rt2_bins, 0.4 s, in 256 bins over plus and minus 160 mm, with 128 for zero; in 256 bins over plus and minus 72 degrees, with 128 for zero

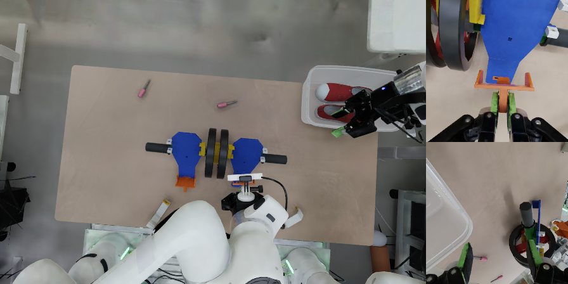R 559 -346 187, -38 47 -80, -82 23 53, 67. L 337 -92 163, 28 -7 -96, 10 -99 11, 9. Camera 448 11 819, 5 0 -100, 8 -100 0

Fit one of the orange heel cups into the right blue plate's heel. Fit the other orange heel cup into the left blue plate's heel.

0 155 95 111 120 114 140 54 125 128 111 132 136 124 254
